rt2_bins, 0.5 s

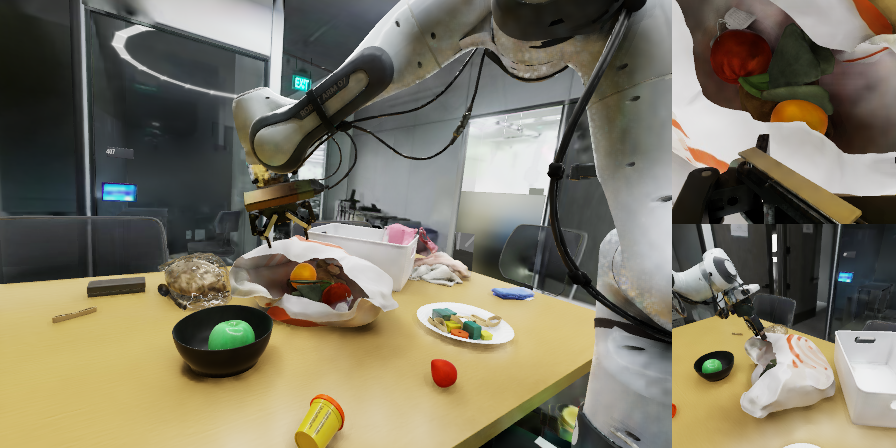R 633 -15 185, 8 -43 -90, 64 72 -28, 88. Camera 94 477 339, 62 -77 -13, -77 -63 8

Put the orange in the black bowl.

0 131 118 127 122 127 127 0
